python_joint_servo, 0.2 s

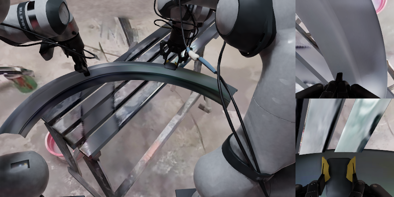R joints -1 18 5 -110 9 118 16, 562 -202 978, -18 15 -97, -31 -95 -9, 52. L joints 19 -5 -29 -135 -18 129 -96, 473 152 1016, -4 -19 -98, 99 12 -7, 0. Camera -132 -25 1602, 62 -7 -78, -7 -100 4
right.servo_j([-0.017, 0.310, 0.089, -1.929, 0.157, 2.054, 0.287])
right.gripper.move(0.052)
left.servo_j([0.334, -0.084, -0.513, -2.353, -0.317, 2.247, -1.676])
left.gripper.move(0.000)

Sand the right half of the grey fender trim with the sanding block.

right.servo_j([-0.027, 0.303, 0.084, -1.940, 0.156, 2.058, 0.297])
right.gripper.move(0.011)
left.servo_j([0.334, -0.049, -0.515, -2.360, -0.314, 2.261, -1.678])
